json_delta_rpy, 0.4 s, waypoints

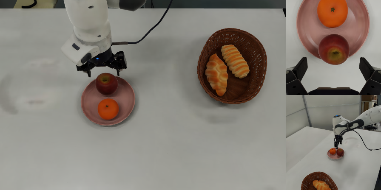R 643 -13 125, 2 0 -100, 13 -99 0, 89. Camera 997 120 751, -42 0 -91, -6 100 3

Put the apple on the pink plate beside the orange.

{"arm": {"position": {"x": -36.6, "y": 1.1, "z": 23.2}, "rotation": {"roll": 0.2, "pitch": 1.2, "yaw": 0.4}}}
